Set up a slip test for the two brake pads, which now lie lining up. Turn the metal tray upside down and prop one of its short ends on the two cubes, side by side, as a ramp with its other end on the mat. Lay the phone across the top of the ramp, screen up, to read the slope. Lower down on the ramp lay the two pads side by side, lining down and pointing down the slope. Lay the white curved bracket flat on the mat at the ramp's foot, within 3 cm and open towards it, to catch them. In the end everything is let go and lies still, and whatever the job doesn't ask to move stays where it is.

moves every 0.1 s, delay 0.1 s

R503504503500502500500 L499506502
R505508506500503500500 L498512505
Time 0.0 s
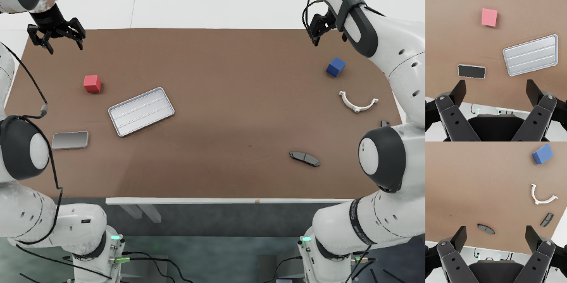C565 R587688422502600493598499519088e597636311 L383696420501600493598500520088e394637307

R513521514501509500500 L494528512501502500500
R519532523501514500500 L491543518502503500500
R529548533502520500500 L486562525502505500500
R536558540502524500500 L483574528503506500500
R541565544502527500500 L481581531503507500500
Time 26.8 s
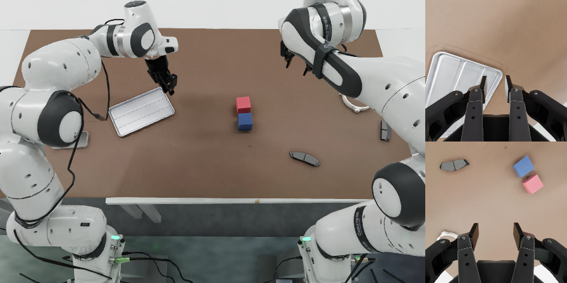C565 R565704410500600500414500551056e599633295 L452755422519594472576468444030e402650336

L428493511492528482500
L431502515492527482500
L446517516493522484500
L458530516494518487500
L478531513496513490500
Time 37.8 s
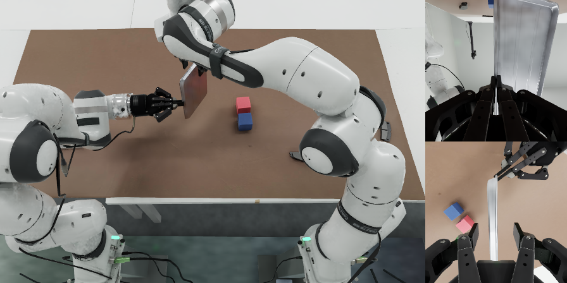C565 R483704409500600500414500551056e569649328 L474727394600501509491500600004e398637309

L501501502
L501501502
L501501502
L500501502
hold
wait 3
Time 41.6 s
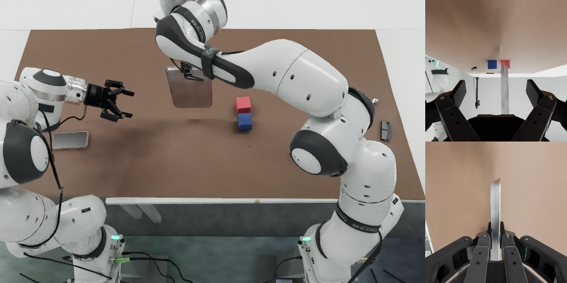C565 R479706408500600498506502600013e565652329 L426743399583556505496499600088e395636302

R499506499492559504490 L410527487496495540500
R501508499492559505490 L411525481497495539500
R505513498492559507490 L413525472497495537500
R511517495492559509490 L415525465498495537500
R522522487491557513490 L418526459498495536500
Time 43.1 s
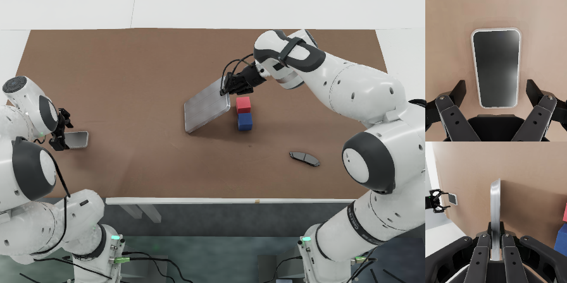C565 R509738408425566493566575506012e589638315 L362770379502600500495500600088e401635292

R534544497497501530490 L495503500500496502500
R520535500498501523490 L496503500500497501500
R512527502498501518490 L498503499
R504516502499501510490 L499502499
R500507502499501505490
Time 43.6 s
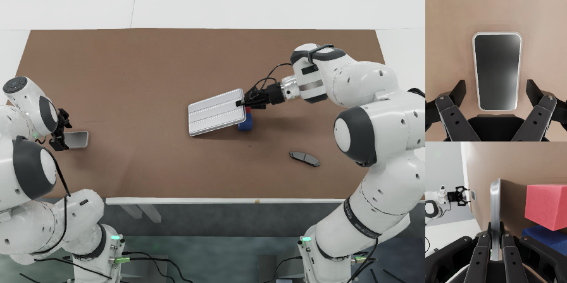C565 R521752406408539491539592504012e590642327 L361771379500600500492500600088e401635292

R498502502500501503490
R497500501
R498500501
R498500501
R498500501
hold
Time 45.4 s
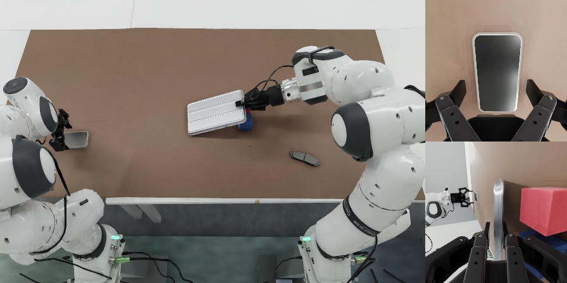C565 R521754408408539493538592503023e590643329 L361772379500600500492500600088e400635293

R497494496500499476500 L500513501
R497493495501499474500 L500509501
R498492495501500481500 L500505501
R499492495501500488500 L499502501
R509494495500500493500
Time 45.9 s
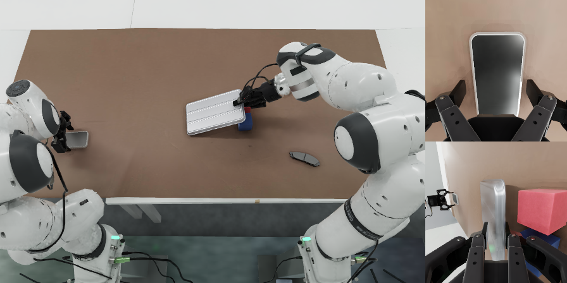C565 R519754408419558494558582505026e589641323 L361775379500600500492500600088e399635296

R518497495499500495500
R535496496499500495500 L499501500500499500460
R550493497499501495500 L500501500500499500460
R568492494499501493540 L500501500500500500460
R580491490498502490540 L500501500500500500460
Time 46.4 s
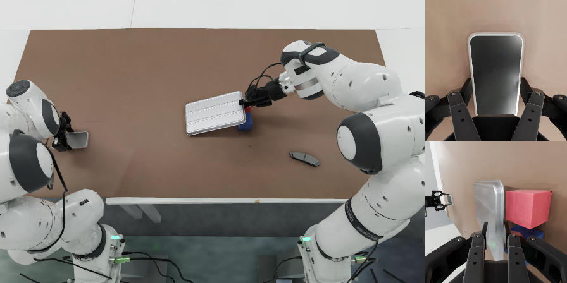C565 R527755410421561494561579505027e591640322 L361775379500600500492500600070e399635296

R588493485498503487540 L500494500500500500460
R591494482498505484533 L500488500500500500460
R591496479498506482521 L511478505500503500490
R590498479498506481509 L521469511500505500490
R590500481498507480500 L544464522501511499490
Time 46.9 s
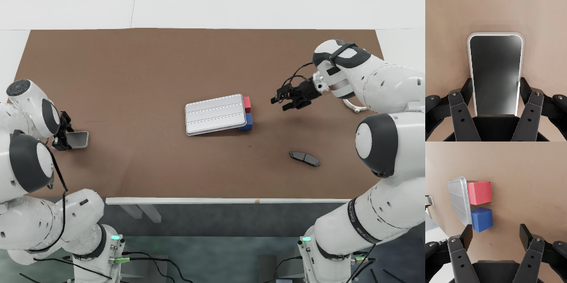C565 R561756408432573496573569501073e599637316 L361774380500600500493500600070e399635295

R590501482498507479500 L564463530501515498490
R590502484499507479500 L580468536502518497490
R590502485499507479500 L589473539502519496490
R591502486499507479500 L591478539502519495490
R591502486499508479500 L591482539501520494490
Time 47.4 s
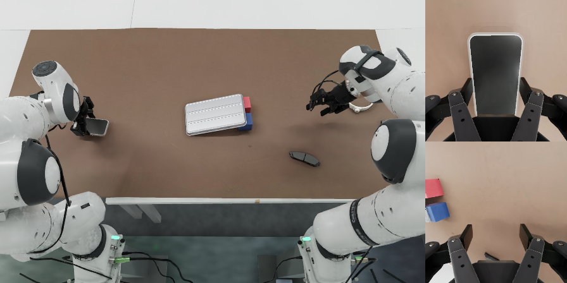C565 R600759403453588498588547493073e604635309 L387765393500600502517499599070e403635295

R591502487500508479500 L592486540500520493490
R590501488500508479500 L593488540499521493490
R590501488500507479500 L594489539499521493490
R590501489500507479500 L594489537499522494490
R590503491500507479500 L592489533499524495490
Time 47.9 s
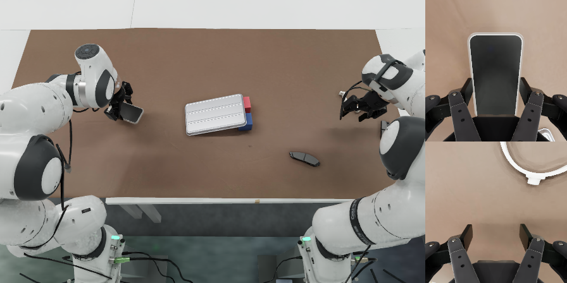C565 R631762399473596500595527486073e607635308 L418762406505600503540495591070e402636302

R591507493499507479500 L592488530499524495490
R582514496499506481500 L593487525500525496490
R573521499498505483500 L594487521500527496490
R553523503498503487500 L596487514501528496490
R536523506498502490500 L596486509501530496490
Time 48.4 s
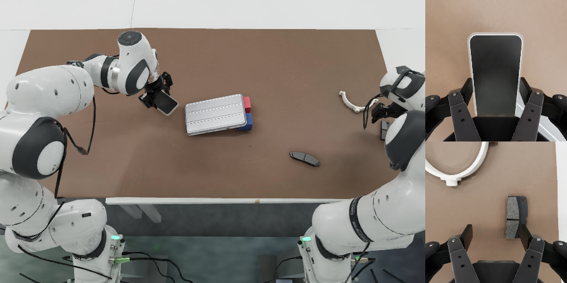C565 R660765395492600502597508479073e610636310 L452759416510599504566490574070e402640316

R523515507498500492500 L596486501501531496490
R516507508499500494500 L595486496502533497490
R512500508499499495500 L593486490503534497490
R510497508500499495500 L593486485503534497490
R509496507500499496500 L589488480503534497490
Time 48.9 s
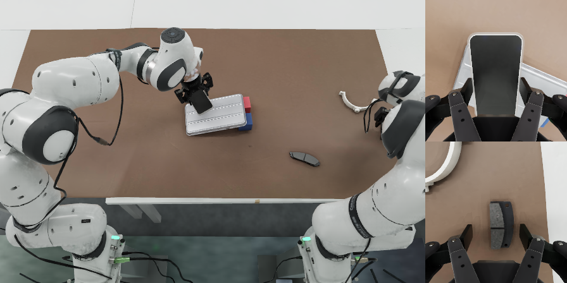C565 R665771395496600500597504477073e611638316 L492755414517599504590483541070e407646329

R509496506500499496500 L585491478503533497490
R508497505500500496500 L570501482503527498490
R506499504500501497500 L556510487502522499490
R503501502 L536515494501515499490
R501502501 L521516500500510500490
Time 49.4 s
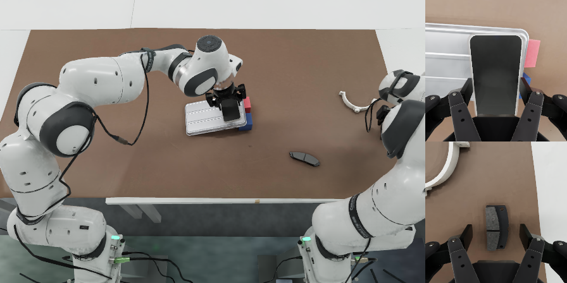C565 R667770396500600500597500478073e611638316 L517756406520598502597479513070e413653336

L512514504500506500490
L508510505501505500490
L507504503501505500490
L507499502502505500490
L506496501502504500490
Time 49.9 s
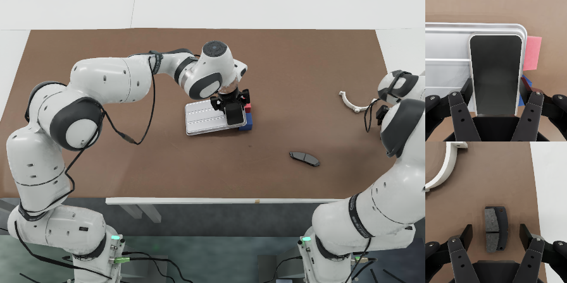C565 R667771396500600500597500477073e611638317 L519762407521598501597479512070e415656340

L506496500501504500490
L506496500501504500490
L506496500501504500490
L505496500501504500490
L503497500
L501498499
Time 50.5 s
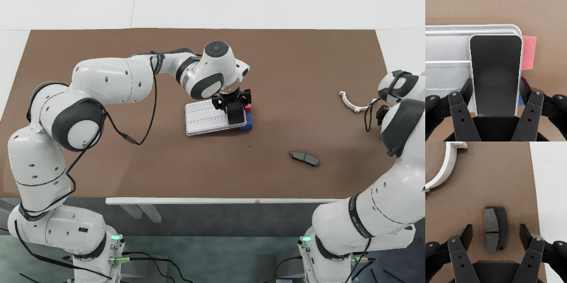C565 R667770396500600500597500477073e611638317 L520761407521598502598479508070e416656340

hold
L499499499
L499499498
L499499498
L499499498
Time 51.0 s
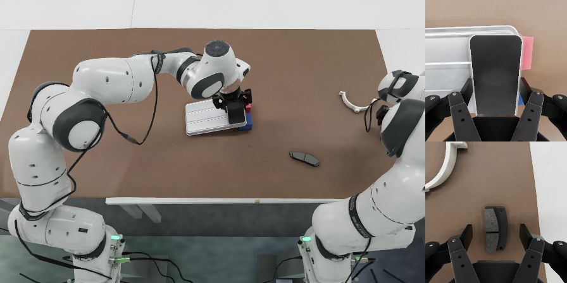C565 R667770396500600500597500477073e611638317 L521761407521598502598479507070e417656340

L499499498
hold
hold
hold
R499502500 L499499500500500500518
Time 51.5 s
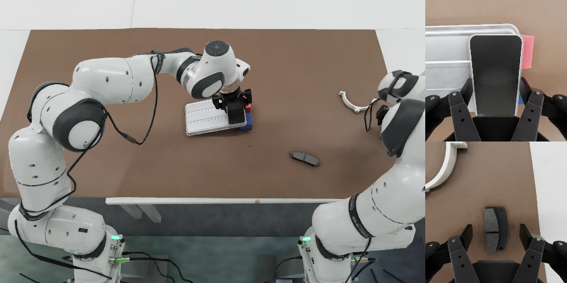C565 R667770396500600500597500477073e611638317 L520761407521598501598479507070e417656340

R499505500 L499499500500500500518
R499508500 L499499500500500500518
R499510500 L499500499500500500513
R499513500 L498501498
R498515500 L498502498
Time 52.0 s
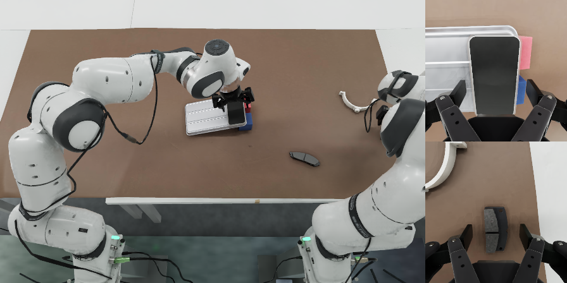C565 R668771396500600500597500477073e611639317 L521761408521598502597479507087e417656340

R498516500 L498502498
R497516500 L499502498
R497515501 L499501498
R496514501 L499501498
R495513502 L499501498
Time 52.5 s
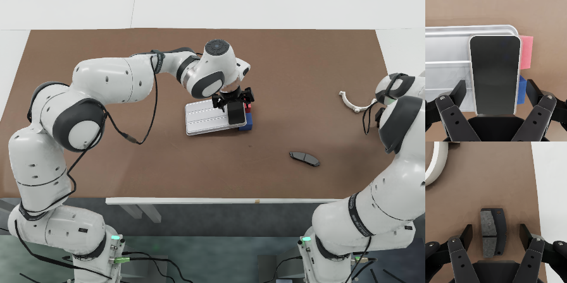C565 R668774396502600499597498477073e611639320 L521761407521598501598479507087e417656340

R495512502
R495512502
R496512502
R496512501
R496512501
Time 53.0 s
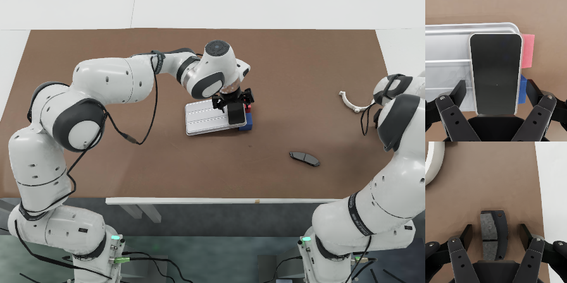C565 R668776396502600499597498476073e611640321 L520761407521598501598479507087e417656340

R496514501
R496515501
R497517500
R500500500500500500500 L500500500
hold
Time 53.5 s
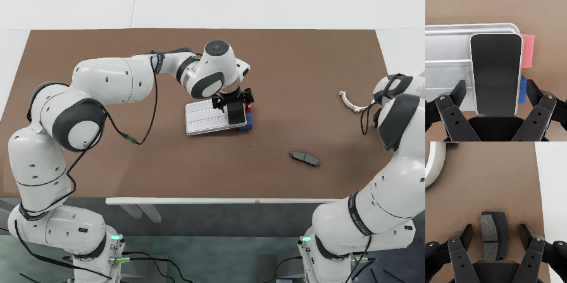C565 R668776396501600500597499476073e611640321 L520761407521598501598479507087e416656340

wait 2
R500497500
R500494500
R500494500
R499494500
R498495499
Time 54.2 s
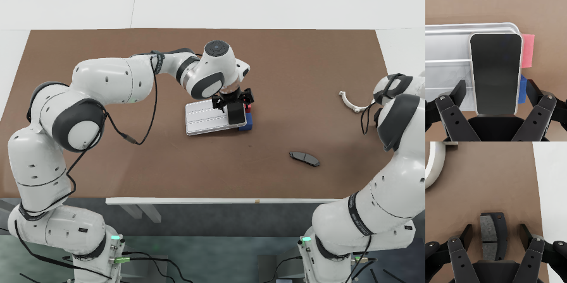C565 R668776397502600500597498476073e611640321 L520761407521598501598479507087e416656339

R498496498
R498496498
R498496498
R498496498
R498496498
R498496499
R498497499
R499498499
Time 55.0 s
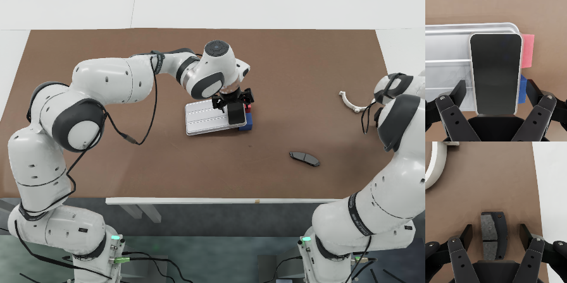C565 R668775397502600499597498476073e611640321 L520761407521598501598479507087e416656339

hold
hold
R500501498
R499501498
R499501499
R499501499
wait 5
R500500500501500500460 L499496500
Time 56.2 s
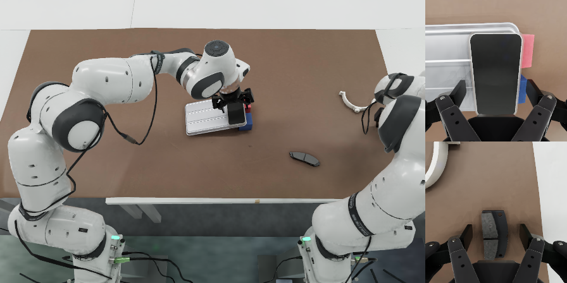C565 R668775396501600499597498476073e611640320 L520761407521598501598479507087e416656339

R500500500501500500460 L498492500
R500500500501500500460 L497486500499499500500
R500500501501500500460 L496481500499499499500
R501500501501500500460 L495476500498498498500
R501501501500500500461 L494472499497497497500
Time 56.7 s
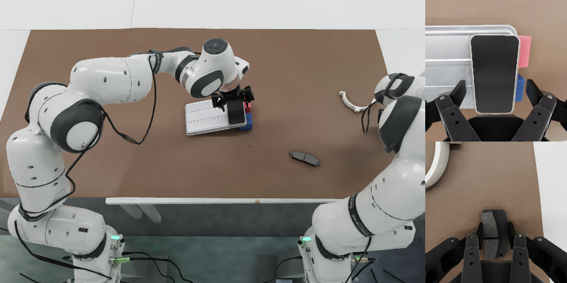C565 R668775396501600499597499476039e611639320 L521758407523597501597477509087e416655338

R501493502500500500461 L495473498493494493494
R501486502500500500461 L496474498491491489494
R490475503500504504490 L498477498488488485494
R479464503500507508490 L499480500487486482500
R455461506499515516490 L502483501486484480500
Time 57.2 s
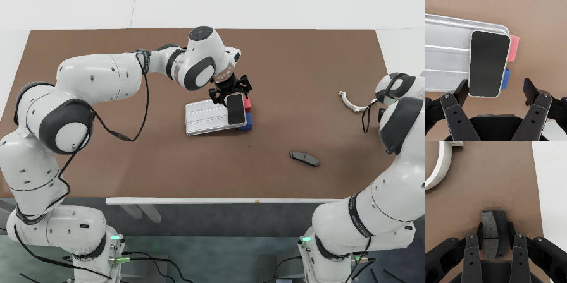C565 R666771396499600499596501474039e611638317 L521747408539592494589464529081e410652336

R434461510499521523490 L504484501485484479500
R415465514499526529490 L506485501483484479500
R406470516498528532490 L507484501482484478500
R402473516496529534490 L510484503481484477500
R401474516494529535490 L512484504480485477500
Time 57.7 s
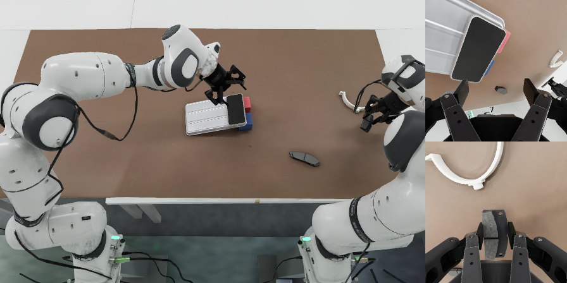C565 R641760398470595502581527448039e609636309 L522742409562578488569454556081e403651337

R401475514492529536490 L513484505477487476500
R401474513490528536490 L515483506476488476500
R401473513487526537490 L515481507475489475500
R400471513485524537490 L516479508474490474500
R401470513483521538490 L515478508473492474500
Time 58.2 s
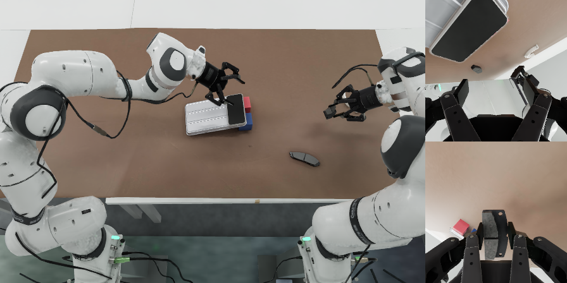C565 R601752403430571510535546418039e607635308 L524737409584552483541462583081e393657344

R402470514481519538490 L515476508473493474500
R404472515480517538490 L516474508473495474500
R405474516478516538490 L517471509473496474500
R408478518477513538490 L519471510475496475500
R411481519477511538490 L519471511476496476500
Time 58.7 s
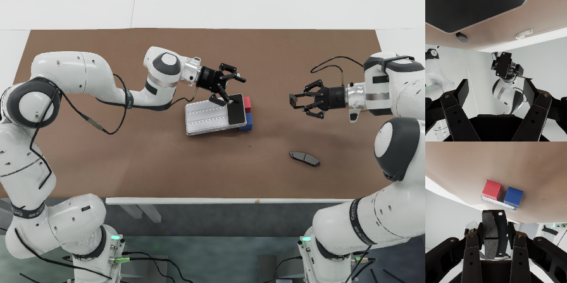C565 R563740405407534515495529404039e604636311 L528733409595524479525485596081e386667353

R423486519480509533490 L522474509481497480500
R435489520482508529490 L524477508485498483500
R454493518487506522490 L525480508490499487500
R469493517491505517490 L525482507493500489500
R484495516495504511490 L524484507495500492500
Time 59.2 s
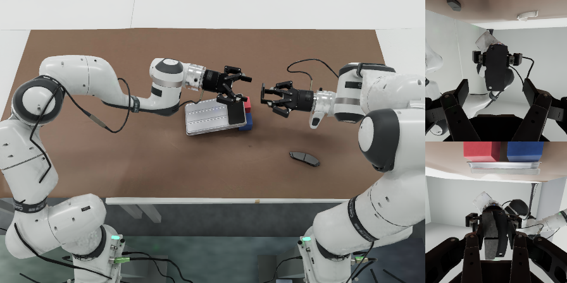C565 R540735407402507518483505402039e600638319 L534730409598507479521498598081e384676359

R493496515497503507490 L522486508497499493500
R497496514499503505490 L516488509498499494500
R497496514499502505490 L511490511498499495500
R497497513500502505490 L507492512499499496500
R497497513500502504490 L506492512499499496500
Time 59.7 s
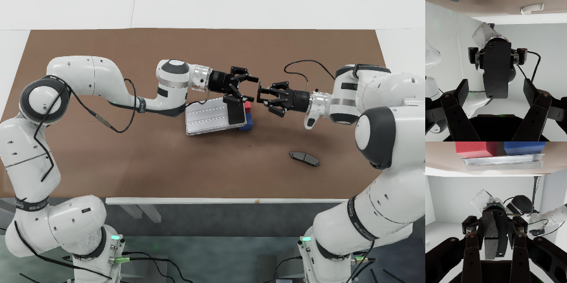C565 R538735407402503519481501402039e599639321 L539728408598504478522500598081e387678360

R498500512500502503490 L506493512499499496500
R498501510 L506493511499499496500
R498502507 L505494509499499496500
R498502504 L504496506499499497500
R499501502 L502497503
